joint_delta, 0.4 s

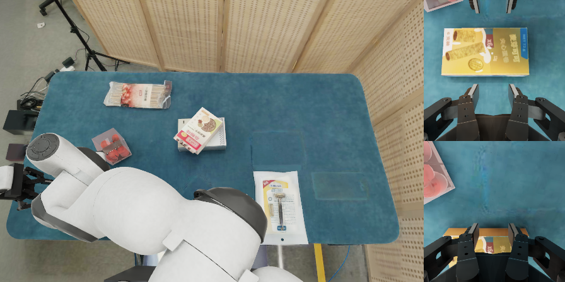R joints 47 49 14 -84 -6 139 92, 377 396 59, -4 15 -99, -97 -23 0, 42. L joints 49 17 -3 -137 -26 138 100, 344 536 61, 8 -35 -93, -97 -22 0, 43. Camera 223 -28 847, 37 1 -93, 2 -100 0

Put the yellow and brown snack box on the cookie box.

R502552498541491510498499 L496552491512482540512499
